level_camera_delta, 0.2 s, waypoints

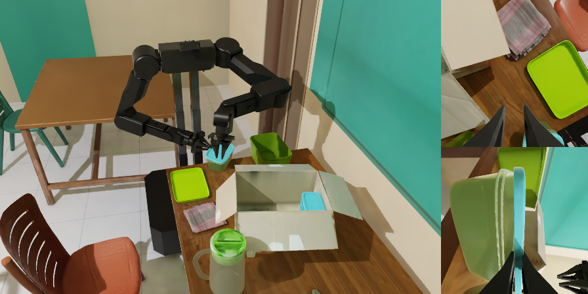R -54 1022 1486, 91 14 -38, 14 -99 -2, 8. L -3 887 1228, -9 96 -27, -95 1 33, 22. Camera 1105, 0 57 83, 100 0 0

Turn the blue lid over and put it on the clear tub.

R500500500500500500515 L496501502500500500501
